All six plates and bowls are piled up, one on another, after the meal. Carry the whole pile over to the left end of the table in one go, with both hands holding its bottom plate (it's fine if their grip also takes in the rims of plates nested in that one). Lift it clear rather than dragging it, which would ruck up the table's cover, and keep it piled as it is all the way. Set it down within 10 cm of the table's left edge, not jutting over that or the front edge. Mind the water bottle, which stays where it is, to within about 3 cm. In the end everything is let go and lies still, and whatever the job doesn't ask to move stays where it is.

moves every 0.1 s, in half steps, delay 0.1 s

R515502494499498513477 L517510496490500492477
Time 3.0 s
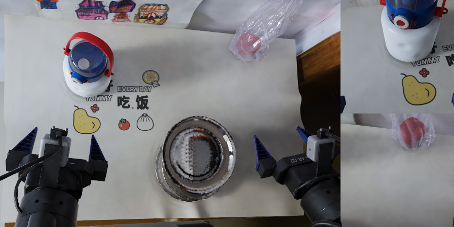C574 R599684276483559579598500521104e624602168 L489686274507558581599502490103e483607163

R531506488498498526477 L536522492479500488477
R533522475489494537469 L559528491470504477469
R522534465482490549481 L576534487460506467481e453524545
R499548460475486549473 L577532481459510465473
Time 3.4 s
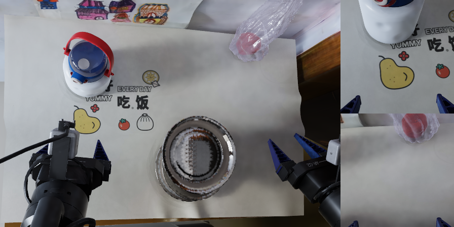C574 R604687273468557576595525522069e642598177 L498692270516571568599487491070e480609166

R477558455470484545481 L576530479461510464481
R452558455465482541473 L571532473459512462472
R447558454460480537481 L570532471461512461481
R443550459458478534480 L565530467464512459480
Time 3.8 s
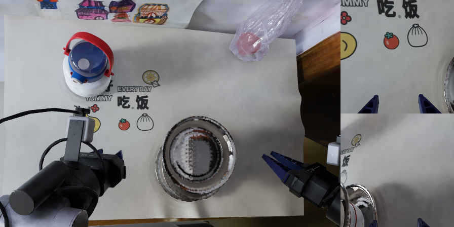C574 R597697264442557558578560519034e660594204 L515698265542580543590457492036e468614179

R447546459456476531489 L566528462466512458489
R462530470461480524494 L550526463471508464494
R476520475465484517500 L545520467476506468500
R489512484475488510500 L532516473481504476500
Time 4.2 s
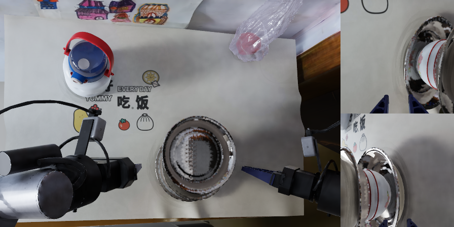C574 R587704257423556532560580506019e657599227 L528702258567571522573431499021e463617192

R493504490484490509500 L525510483487502485500
R500502493492496503500 L513506491494502492500
R503502498 L505502497
hold
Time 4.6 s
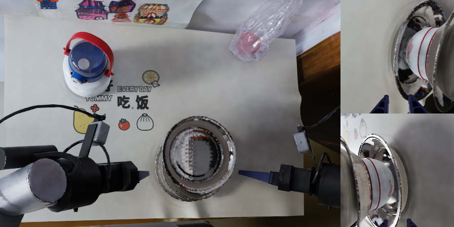C574 R586705255419555522556583500019e654601234 L531704255574565516566425503021e465618196

hold
hold
R488510511498490497500 L514512503500494500500
R476520521495480493500 L526524506501490502500
R463522535499474491500 L532528504502488503500
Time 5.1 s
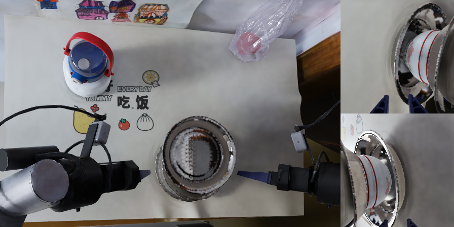C574 R583707257419557516558582502019e651601238 L534706256573565519566425504021e467619196

R467524530499474488500 L530530501501488504500
R470522520500484493500 L527526501498494501500
R475520510 L524522500
R483518500 L516518506
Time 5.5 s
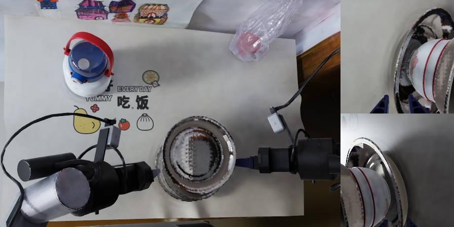C574 R578711261421561507561579508019e645603246 L539711256571566523567426508021e472621195

R486514500 L515514504
R492510498 L509508503
R495506496 L507504503
R499502498499500498489 L503504501501500502488
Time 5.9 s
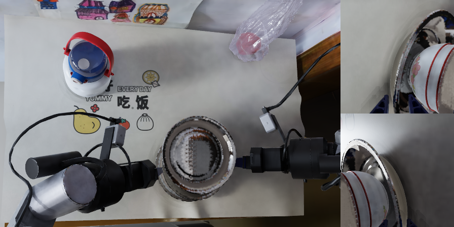C574 R575713261421561507561579509019e642605246 L541713257571566522566426508021e474623197

R499500498500500500489 L503502501501500502488
R499500498500500500495e503502491 L502500499500500500493e491498504
Le491498504
hold
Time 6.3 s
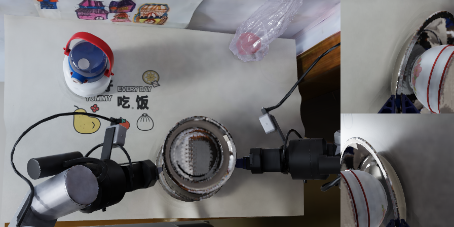C574 R575714261421561506562578508007e642606246 L542714257571567523567426508008e474623198

hold
hold
R500498500500500500493 L501498502500500500493
R498498501500500500493 L501498502500500500493
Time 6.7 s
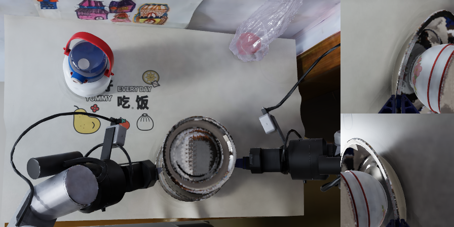C574 R575714261421561507562578508007e642606245 L542714257571567523567426508007e474622198

R498498501500500500495 L501498502500500500494
R497500499500500500495 L500500500500500500494
R497500499500500500495 L501500502502500499494
R497494499 L501494502
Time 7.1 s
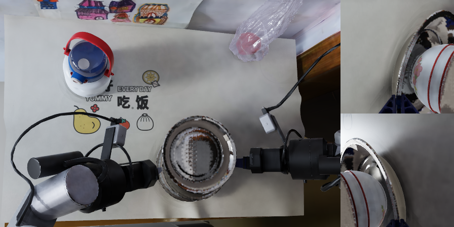C574 R575714261421562507562578508006e643605245 L542714257571567523567426507007e473622198

R499490498 L500490500
R500484500 L502484499
R498482501 L502482499
R497488499 L500488500
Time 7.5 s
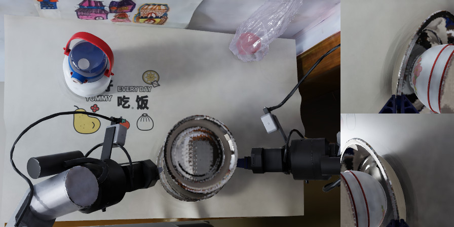C574 R575712261422562507562578508006e644604245 L542712257571566523567426507007e473622197

R499496498
hold
hold
R493496500 L494496499
R486492500 L487492499
